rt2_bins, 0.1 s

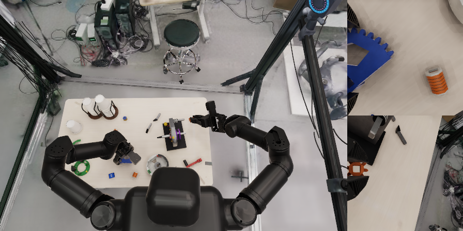R 521 -123 73, 39 63 -67, 55 -74 -38, 20. L 288 310 -5, -17 15 -97, -74 64 23, 89. Camera 48 -5 1288, 38 0 -93, 0 -100 -1

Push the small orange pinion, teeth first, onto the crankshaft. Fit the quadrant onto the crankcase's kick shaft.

0 122 128 131 141 132 124 255 128 128 128 128 128 128 125
